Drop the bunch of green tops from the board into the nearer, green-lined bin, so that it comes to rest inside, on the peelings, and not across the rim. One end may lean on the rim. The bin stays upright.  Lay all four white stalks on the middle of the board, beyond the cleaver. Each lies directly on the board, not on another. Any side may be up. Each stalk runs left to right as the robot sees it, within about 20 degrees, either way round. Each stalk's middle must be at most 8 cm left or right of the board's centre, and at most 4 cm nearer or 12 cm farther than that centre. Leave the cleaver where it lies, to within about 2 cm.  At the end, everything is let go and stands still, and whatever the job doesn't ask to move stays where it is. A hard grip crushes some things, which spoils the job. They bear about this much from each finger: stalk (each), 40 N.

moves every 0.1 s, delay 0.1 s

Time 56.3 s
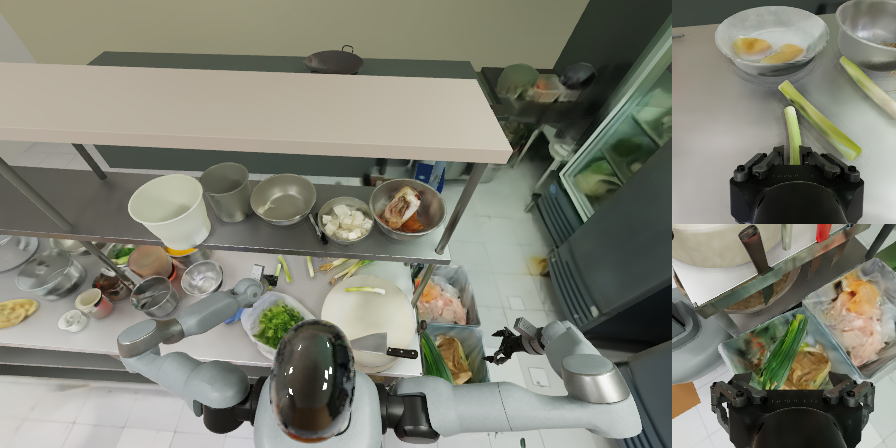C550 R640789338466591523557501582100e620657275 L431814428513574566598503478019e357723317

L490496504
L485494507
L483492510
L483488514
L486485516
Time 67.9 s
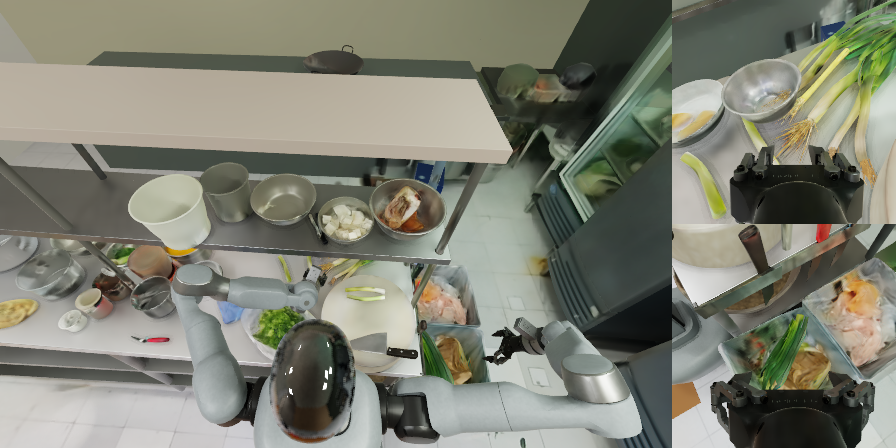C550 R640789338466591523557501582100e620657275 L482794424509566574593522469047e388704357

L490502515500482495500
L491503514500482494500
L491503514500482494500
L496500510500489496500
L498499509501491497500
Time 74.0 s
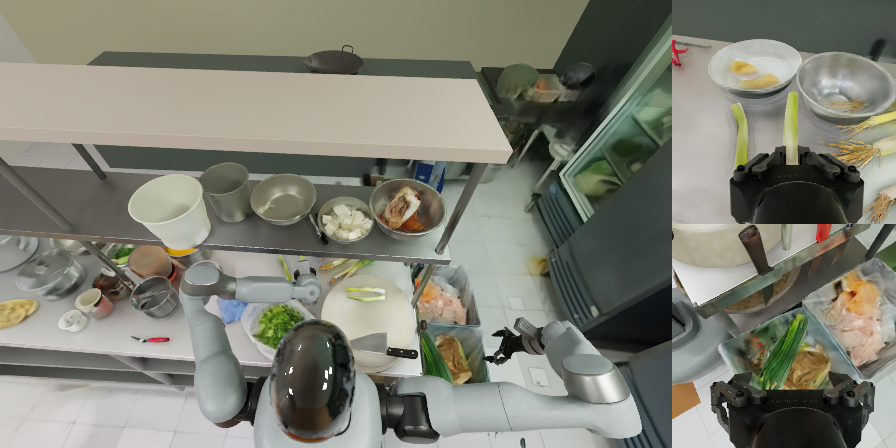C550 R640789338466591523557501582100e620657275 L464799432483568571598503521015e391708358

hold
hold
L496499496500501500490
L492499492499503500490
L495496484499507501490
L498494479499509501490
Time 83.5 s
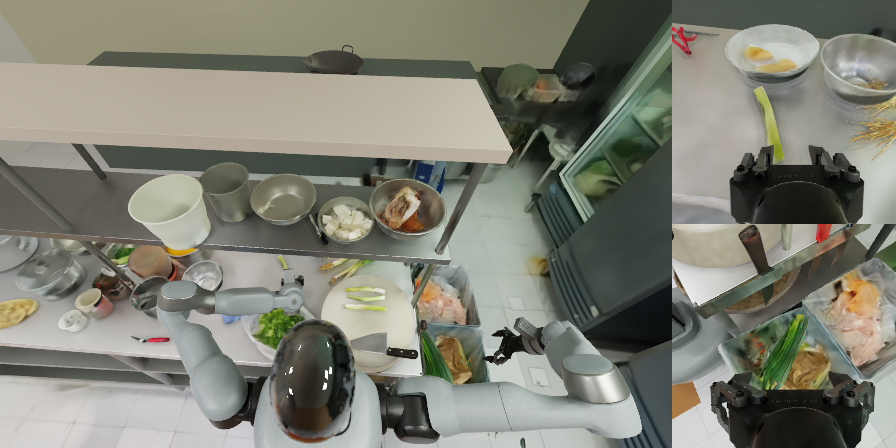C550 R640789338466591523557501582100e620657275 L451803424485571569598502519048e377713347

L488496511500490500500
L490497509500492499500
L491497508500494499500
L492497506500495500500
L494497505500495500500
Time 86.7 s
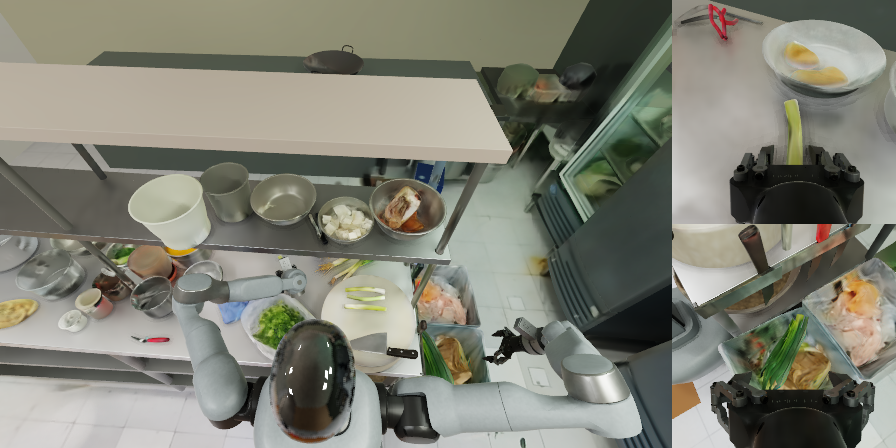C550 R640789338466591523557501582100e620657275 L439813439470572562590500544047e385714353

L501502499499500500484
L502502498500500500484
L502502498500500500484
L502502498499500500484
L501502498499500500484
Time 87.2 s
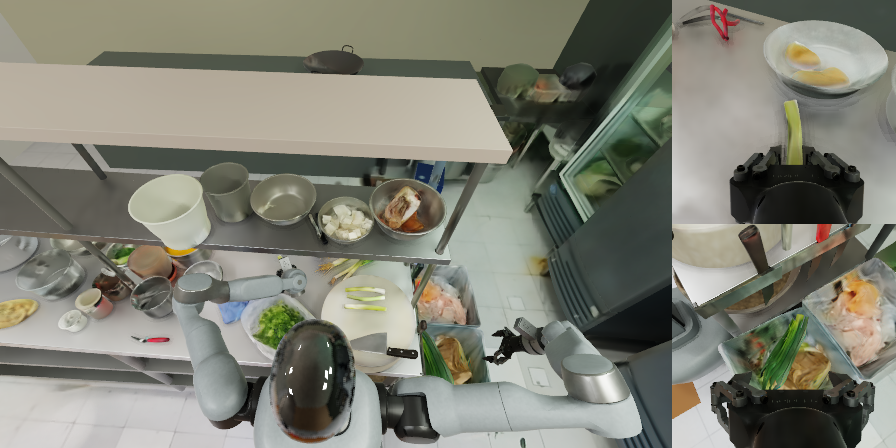C550 R640789338466591523557501582100e620657275 L438813439469572562590500544024e385714353

L502501499500501500486
L503501499500501500490
L501501499500500500493
L501501499500500500494
L500501499500500500494
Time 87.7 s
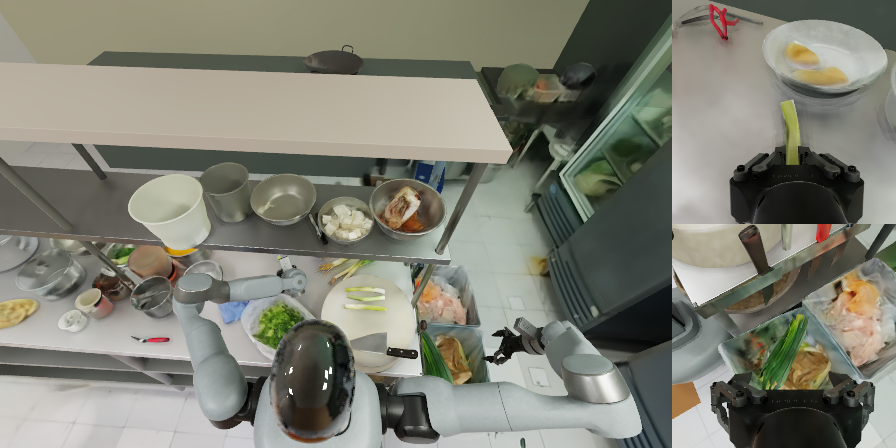C550 R640789338466591523557501582100e620657275 L438813440469572562590500544015e385714353

L500496498
L500491496
L499482495
L498474497
L499468496
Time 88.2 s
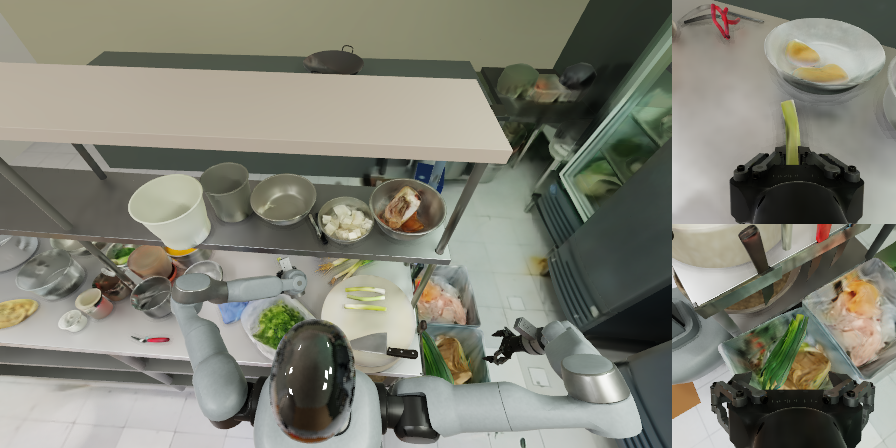C550 R640789338466591523557501582100e620657275 L439811436469573561590501544015e384713353

L500465494
L501474499
L502485505
L500492506
L500492506
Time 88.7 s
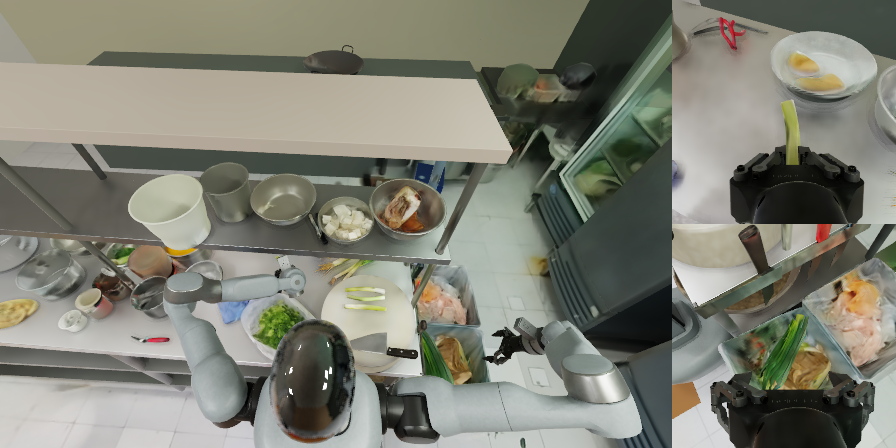C550 R640789338466591523557501582100e620657275 L439803433469573561590502543015e381709351

L499492506
L500492506
L499493505
L500495503
L500497502
L500499501
hold
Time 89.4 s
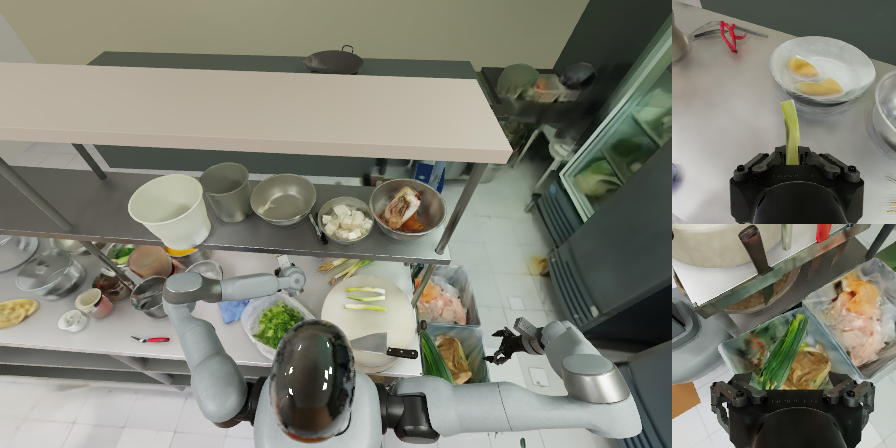C550 R640789338466591523557501582100e620657275 L438801434469572562590501544015e381708351

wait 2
L505497496500502500490
L510495492500505501490
L518492486500508501490
L522492481499510501490
L524492477499513502490
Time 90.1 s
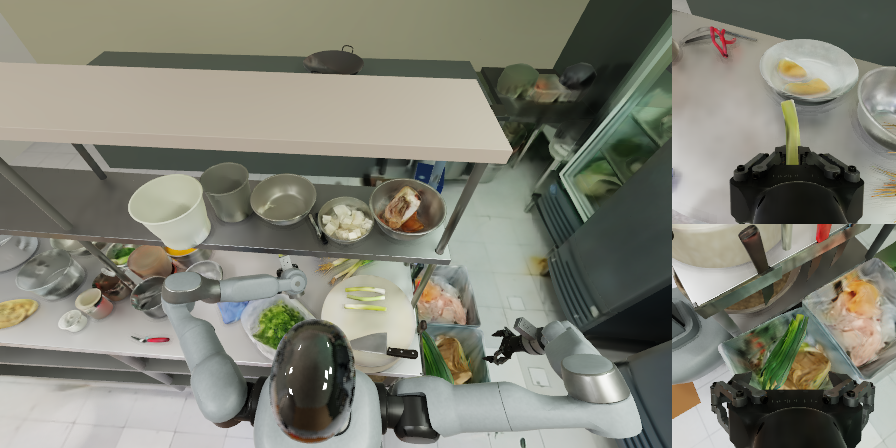C550 R640789338466591523557501582100e620657275 L444798432474572565593500537015e380707351

L525492475500514502490
L521496477499511502490e502488502
L521496477499511502490e503487503
L524494477500513502490
L527494473500514502490
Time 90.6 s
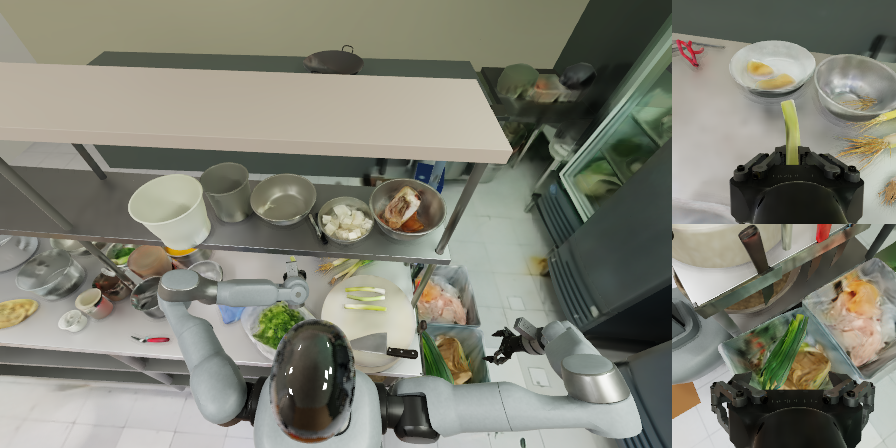C550 R640789338466591523557501582100e620657275 L457792423486570570598502517015e380702351

L516498481499508502490
L517498481499509502490
L522496478500512502490
L527494472500514502490
L516499480499509502490
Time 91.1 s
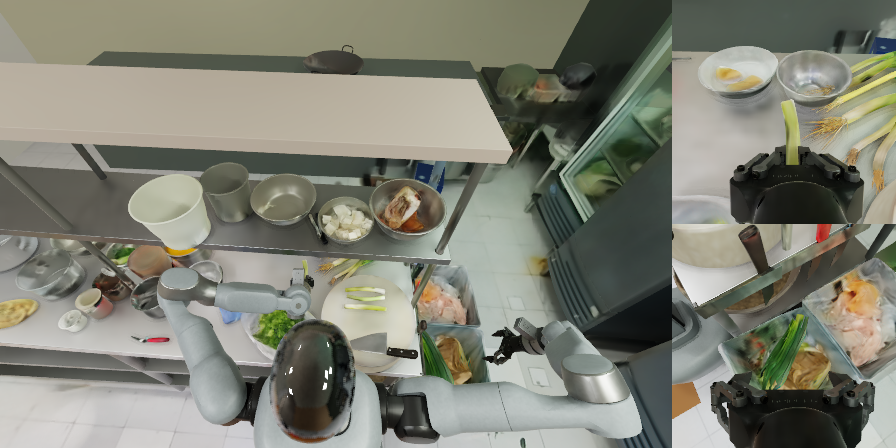C550 R640789338466591523557501582100e620657275 L469787414498569572600504498015e381700352

L517499481499509502490
L521497477500511502490e508489505
L527495472500513502490e509488506
L516499480499509502490
L516500480499509501490
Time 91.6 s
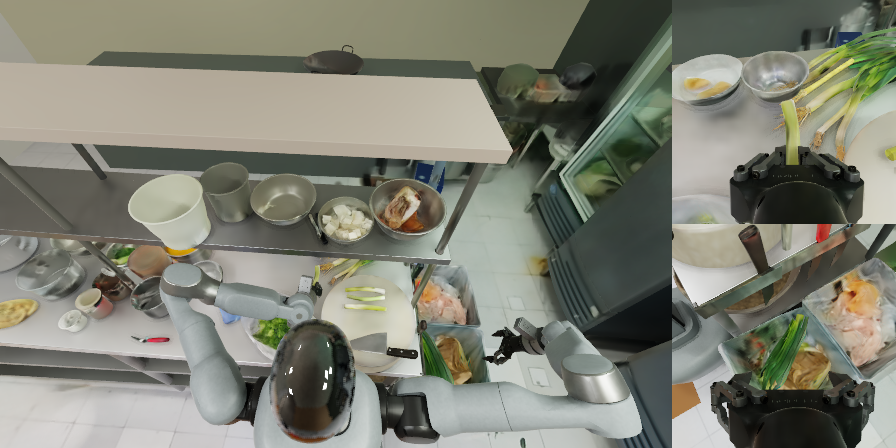C550 R640789338466591523557501582100e620657275 L481783404510569572598506481015e384696354

L521498476500511501490
L526497471500513501490
L516501479499509502490
L515502479499511502490
L521501475500515502490
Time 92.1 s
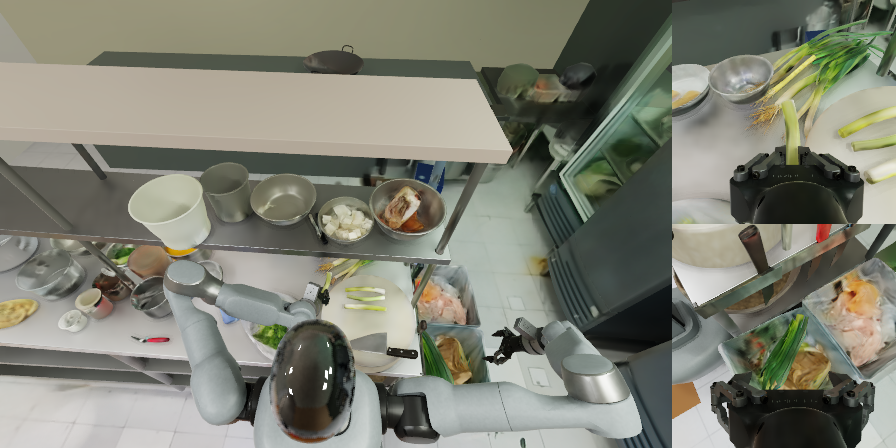C550 R640789338466591523557501582100e620657275 L492780395522568570593507464015e386694355

L518502476500513502490
L517503477499514502490
L520503477499518503490
L519503478500520503490
L516503480501519503490
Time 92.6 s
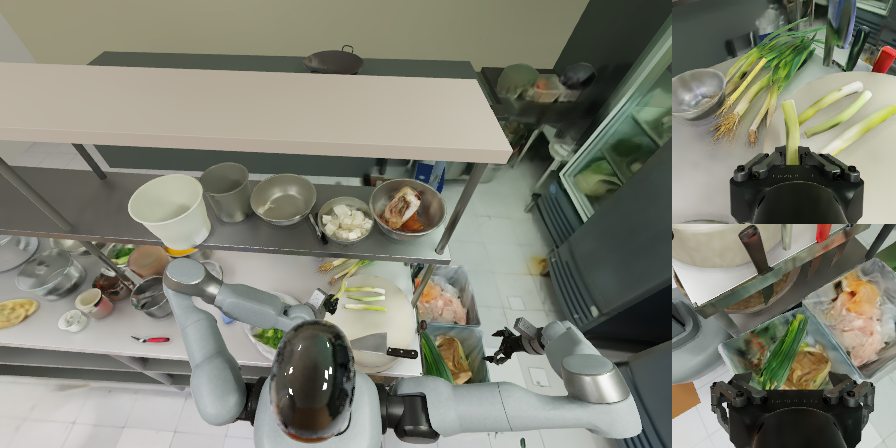C550 R640789338466591523557501582100e620657275 L505778384540568561578510439015e387691355

L514505482500519504490
L514505483500519504490e494500496
L512504488501518503490e494501496
L515502488501518502490
L515501489502519502490
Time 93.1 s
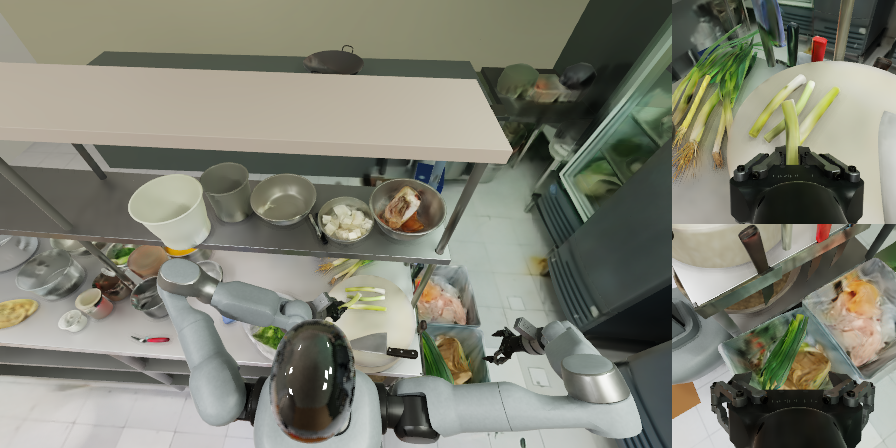C550 R640789338466591523557501582100e620657275 L515778374556569545551514415015e385689354

L513504489501519503490
L511508488501518503490
L512508490502518503490
L510511490501517503490
L509511492501515502490
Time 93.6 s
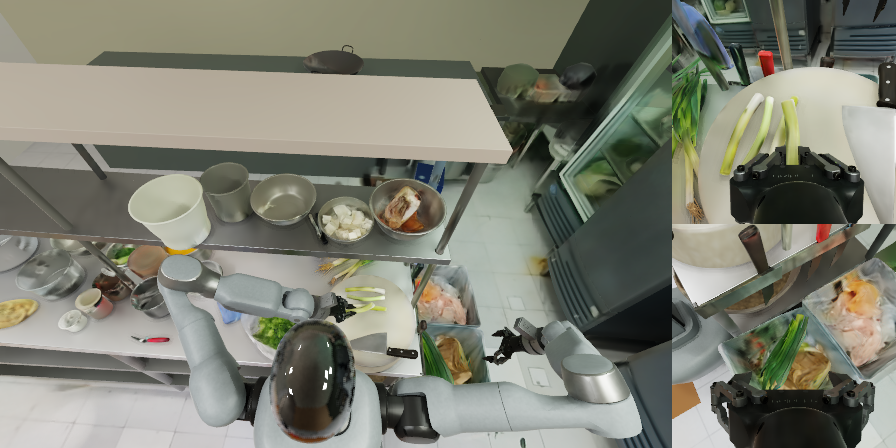C550 R640789338466591523557501582100e620657275 L524778367568569526518519403015e387685354

L506515494501512502490
L505517494500510502490e515493507
L502519495500507502490e513496506
L499519498500504502490
L497515498499501502514
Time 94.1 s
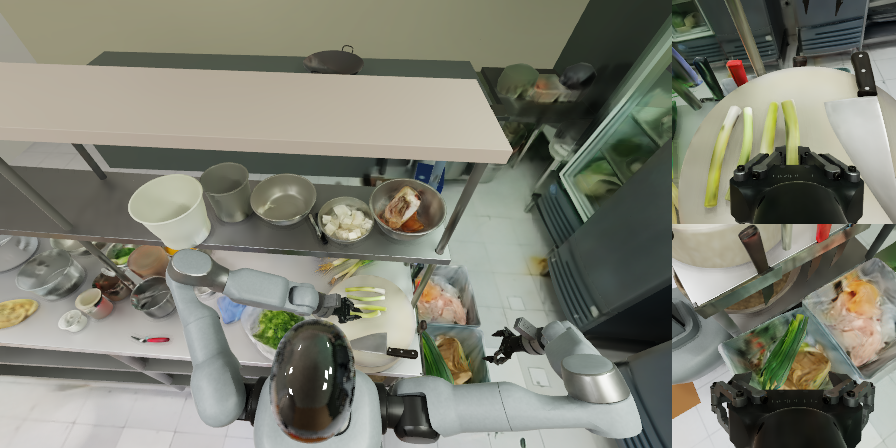C550 R640789338466591523557501582100e620657275 L528782364571569515498522402015e393682357

L496511498499500502514
L496507498499500501511
L496507498
L496508498
L495508498
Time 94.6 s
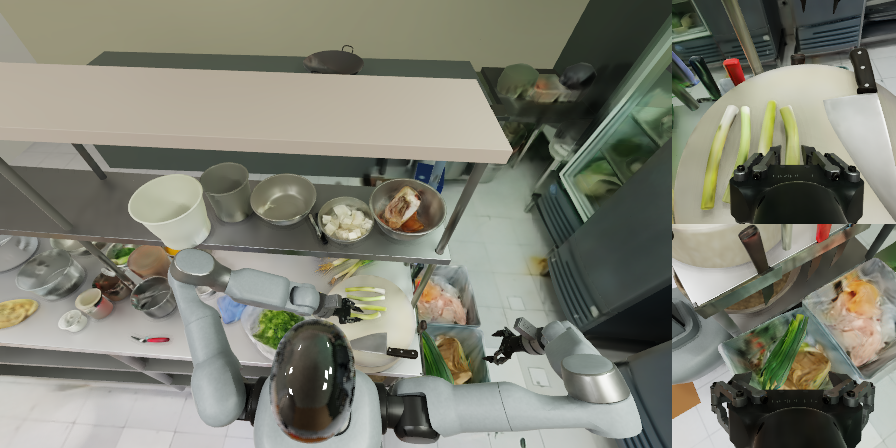C550 R640789338466591523557501582100e620657275 L528784364571569514498522402028e394683358

L497505498
L497493498
L496483499
L492472500
L491465499
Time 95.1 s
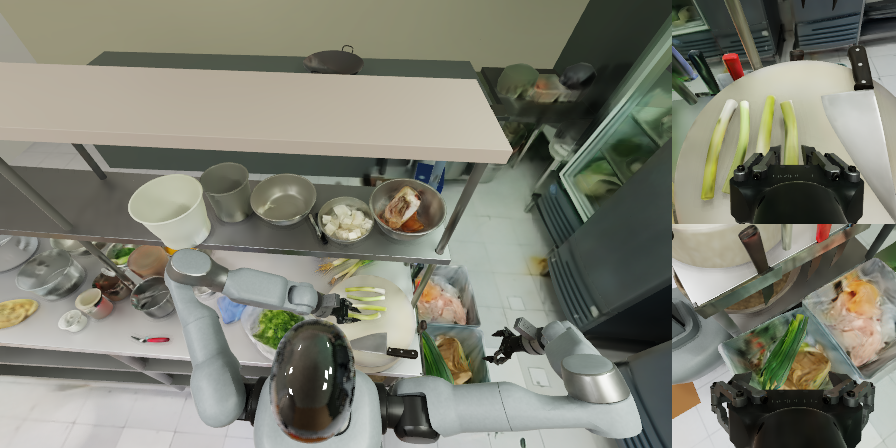C550 R640789338466591523557501582100e620657275 L525782363569571513498520402028e392681356

L497474499
L503488499
L503495498
L503495499
L503495499
L503495499
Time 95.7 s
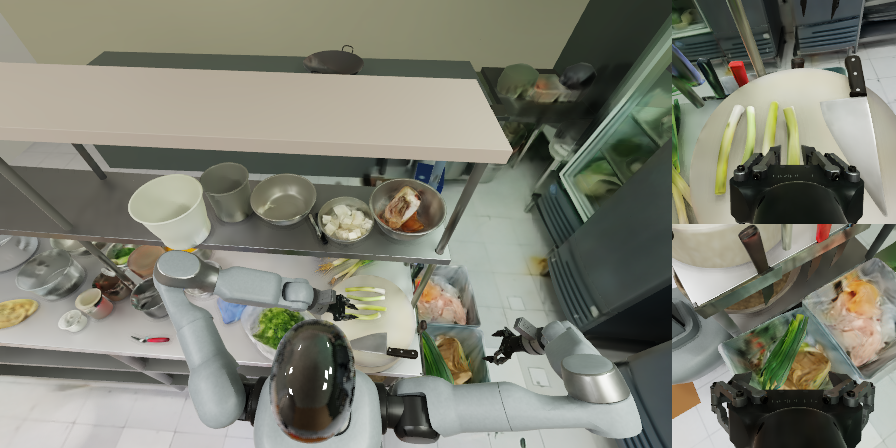C550 R640789338466591523557501582100e620657275 L523775363569571513498521402028e388677353

L502496499
L501498500
hold
hold
hold
L490487498500500500518
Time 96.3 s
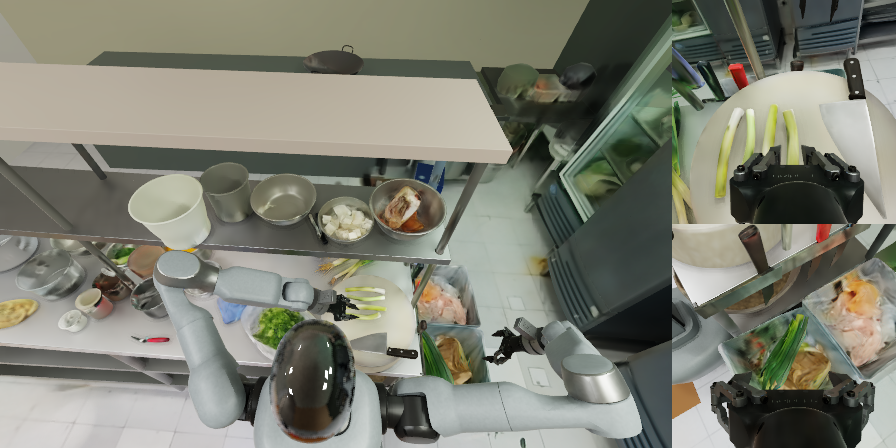C550 R640789338466591523557501582100e620657275 L524775363570570513497521402028e386677352

L480475495500500500518
L471464492500500500527
L467460489500500500518
L470462490501500499511
L474467490
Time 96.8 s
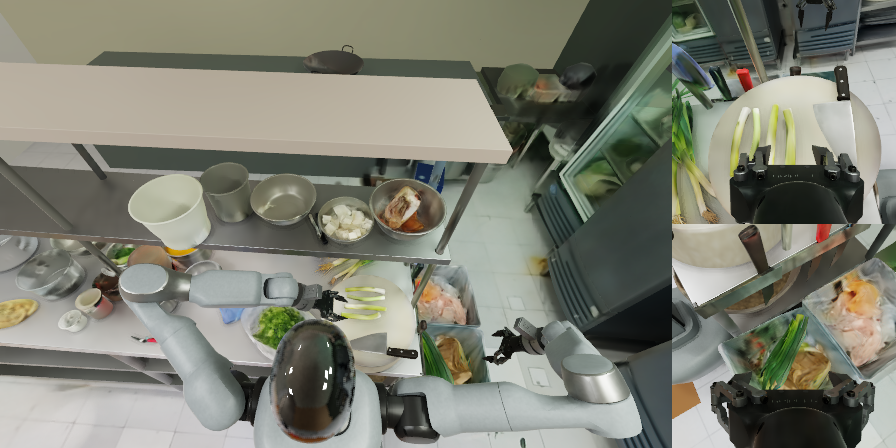C550 R640789338466591523557501582100e620657275 L511760360570571514498521402058e374672339

L486483494e486494479
L496495499e498494494
L497505498
L497506498
L498505499
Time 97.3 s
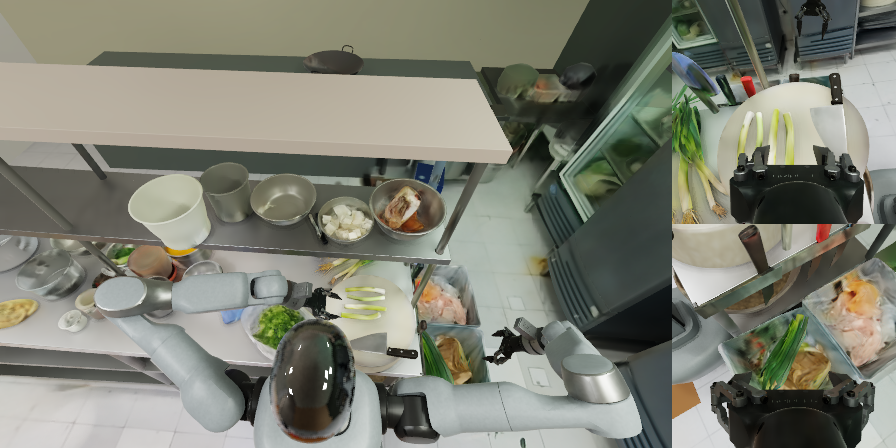C550 R640789338466591523557501582100e620657275 L507752358571569514498522403060e367670330

L498505499
L499503500
L499502500
hold
hold
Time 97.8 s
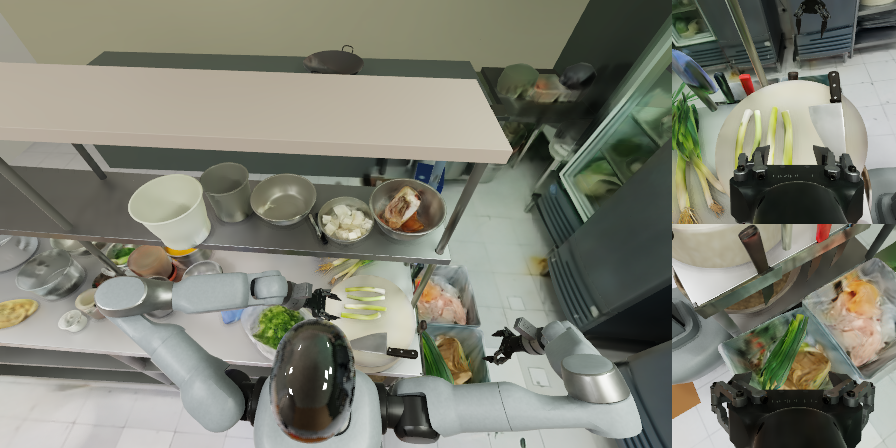C550 R640789338466591523557501582100e620657275 L506753358570570514498522402060e367670330

hold
hold
hold
hold
hold
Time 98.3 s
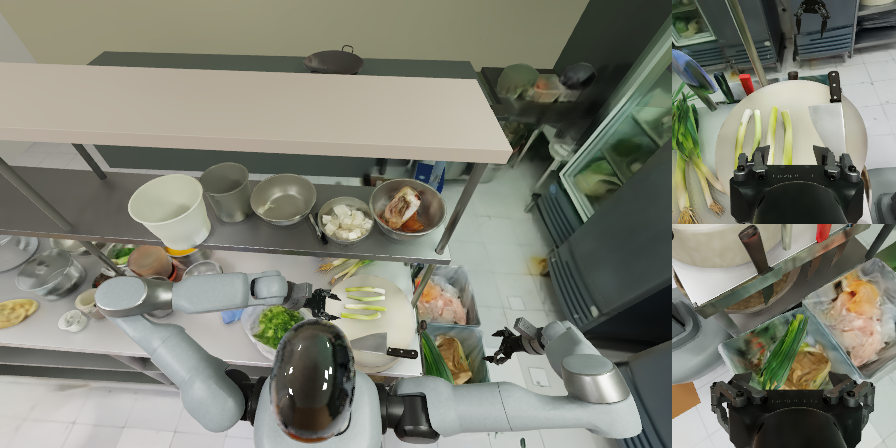C550 R640789338466591523557501582100e620657275 L506753358570570514498522402060e367670330

hold
hold
hold
hold
hold
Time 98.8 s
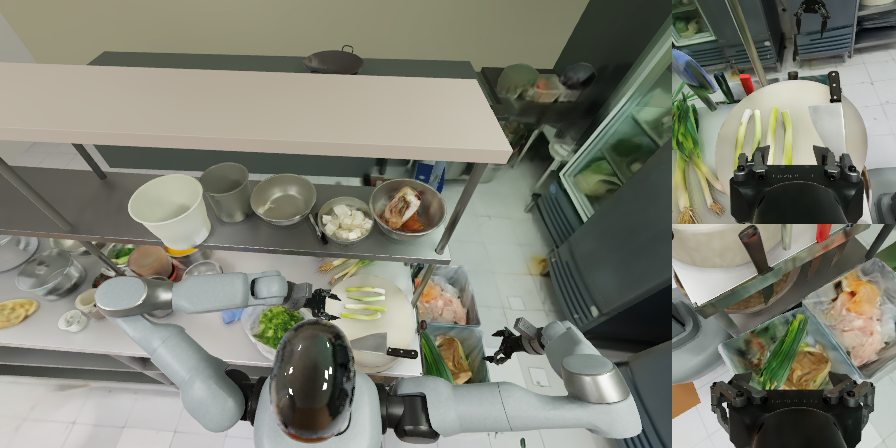C550 R640789338466591523557501582100e620657275 L506753358570570514498521402060e367670330

done
